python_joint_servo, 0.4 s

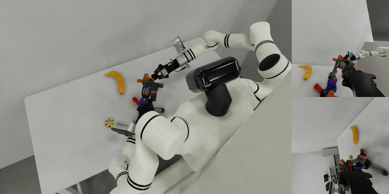R joints 50 77 -148 -63 -17 -50 -189, 383 -16 220, 13 90 -42, -22 -39 -90, 14. L joints 20 -103 126 74 19 61 -54, 264 79 229, 64 -76 9, -72 -56 41, 0. Camera -176 348 1035, 48 -27 -83, -49 -87 0
right.servo_j([0.879, 1.352, -2.587, -1.094, -0.289, -0.869, -3.299])
right.gripper.move(0.014)
left.servo_j([0.352, -1.793, 2.201, 1.295, 0.329, 1.065, -0.947])
left.gripper.move(0.000)

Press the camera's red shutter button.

right.gripper.move(0.000)
left.servo_j([0.252, -1.759, 2.246, 1.216, 0.231, 1.084, -1.212])
left.gripper.move(0.040)
